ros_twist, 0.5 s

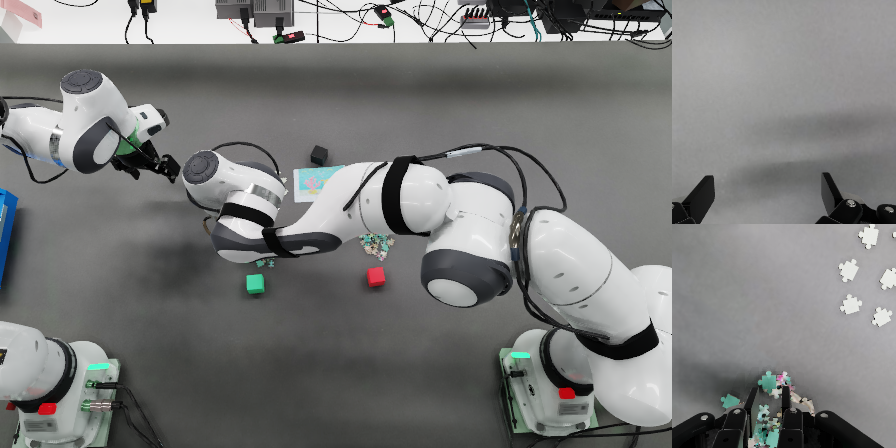R 327 164 33, 5 -7 -100, 53 -84 8, 23. L 459 396 83, 0 0 -100, -14 -99 0, 89. Camera -80 -29 1024, 40 -3 -92, -3 -100 2

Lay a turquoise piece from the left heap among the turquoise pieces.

right_twist: {linear: {x: -0.002, y: 0.001, z: 0.001}, angular: {x: -0.01, y: -0.01, z: 0.00}}
right_gripper: {position: 0.024}
left_twist: {linear: {x: 0.000, y: 0.000, z: 0.000}, angular: {x: 0.00, y: 0.00, z: 0.00}}
left_gripper: {position: 0.089}
